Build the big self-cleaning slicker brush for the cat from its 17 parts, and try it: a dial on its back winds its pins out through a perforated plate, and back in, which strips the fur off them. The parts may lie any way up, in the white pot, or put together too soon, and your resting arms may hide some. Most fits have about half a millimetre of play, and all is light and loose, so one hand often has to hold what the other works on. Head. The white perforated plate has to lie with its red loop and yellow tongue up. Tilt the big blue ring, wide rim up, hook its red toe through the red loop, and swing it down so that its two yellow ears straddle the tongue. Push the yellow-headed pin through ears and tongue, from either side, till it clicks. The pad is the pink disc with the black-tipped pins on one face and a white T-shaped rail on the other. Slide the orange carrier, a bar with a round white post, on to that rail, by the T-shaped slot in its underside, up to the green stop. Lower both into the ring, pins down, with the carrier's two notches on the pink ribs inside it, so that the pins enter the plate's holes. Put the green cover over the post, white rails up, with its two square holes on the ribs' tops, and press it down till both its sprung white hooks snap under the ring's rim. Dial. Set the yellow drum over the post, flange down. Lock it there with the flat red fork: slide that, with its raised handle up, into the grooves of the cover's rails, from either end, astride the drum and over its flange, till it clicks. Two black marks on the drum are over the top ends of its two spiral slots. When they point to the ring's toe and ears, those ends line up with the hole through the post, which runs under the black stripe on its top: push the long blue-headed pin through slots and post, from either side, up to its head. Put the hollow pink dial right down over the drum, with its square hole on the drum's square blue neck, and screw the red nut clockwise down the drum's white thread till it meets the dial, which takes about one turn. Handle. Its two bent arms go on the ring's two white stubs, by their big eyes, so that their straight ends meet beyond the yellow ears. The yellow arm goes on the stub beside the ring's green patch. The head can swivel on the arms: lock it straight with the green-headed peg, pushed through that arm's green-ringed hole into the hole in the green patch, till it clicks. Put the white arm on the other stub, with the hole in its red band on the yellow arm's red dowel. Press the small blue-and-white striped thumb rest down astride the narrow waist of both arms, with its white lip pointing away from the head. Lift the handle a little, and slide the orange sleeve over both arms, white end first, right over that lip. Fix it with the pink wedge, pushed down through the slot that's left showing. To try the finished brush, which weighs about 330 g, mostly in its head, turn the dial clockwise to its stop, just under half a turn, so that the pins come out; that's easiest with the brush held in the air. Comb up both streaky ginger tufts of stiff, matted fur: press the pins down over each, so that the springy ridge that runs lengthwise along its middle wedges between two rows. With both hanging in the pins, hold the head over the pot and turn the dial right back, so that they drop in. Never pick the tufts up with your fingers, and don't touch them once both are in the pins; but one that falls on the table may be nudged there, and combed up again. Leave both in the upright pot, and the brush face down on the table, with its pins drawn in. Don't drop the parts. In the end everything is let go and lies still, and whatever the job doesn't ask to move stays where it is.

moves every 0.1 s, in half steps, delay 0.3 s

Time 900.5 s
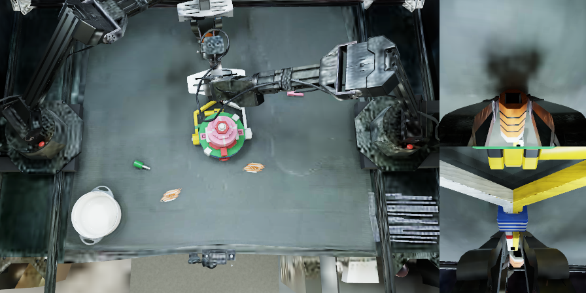C576 R500744359495584554401501489016 L495748390506597475401502486031

R497496498 L510480510505500493490
R499496502 L512480508505500493490
R498496499 L509480508503500495490
R499496502 L510480507503500495490
R498496499 L510480507505500496490
R497494501 L510480510506500495490
R497494501 L509480508503500495490
R497494501 L509480508503500495490
R497494501 L511478505505500493490
R499496502 L510480507505500493490
R497496501 L509480508505500493490
L509478508505500496490
R497496501 L510478507505502496490
R499494502 L508480506503502495490
R497494501 L510480507503500495490
R499496502 L510480507503500495490
R497494501 L509478508505500493490
L511480505505500493490
L514478500505500493490
R499496502 L518480495505500493490
L521478490505500493490
R497496501 L522478489505500493490
L524476483505502493490
L523476482505502493490
L523476477505504493490
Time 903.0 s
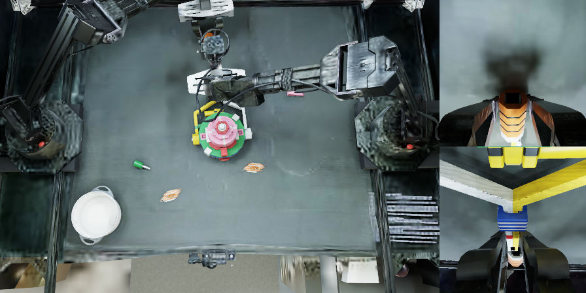C576 R500744359495584554401501489016 L495748390506597475401503485031

L522476479505504493490
L520476478503504495490
L516476480503502495490
L518474478503502495490
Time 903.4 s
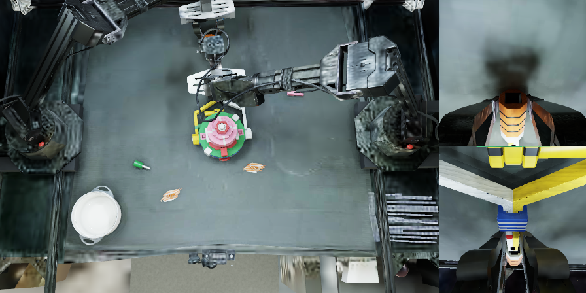C576 R500744359495584554401501489016 L496748388507597476401504485031

L515478481503502495490
L515476486503504495490
L514476490503504495490
L515476493503504495490
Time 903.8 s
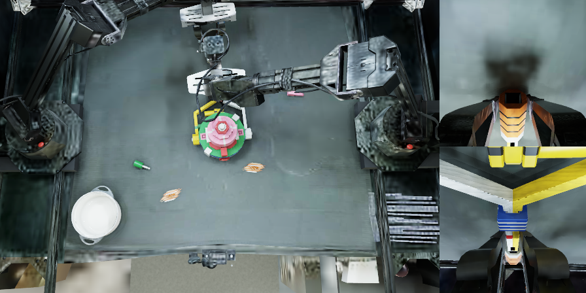C576 R500744359495584554401501489016 L497748386507597476401503484031

L513476492503504495490
L515476493503504495490
L516476491503504495490
L515476493503504495490
L515476493503504495490
L515476493503504495490
L515476493503504495490
L515476493503504495490
L516476491503504495490
L515476493503502495490
L513476495503504495490
L512476496503504495490
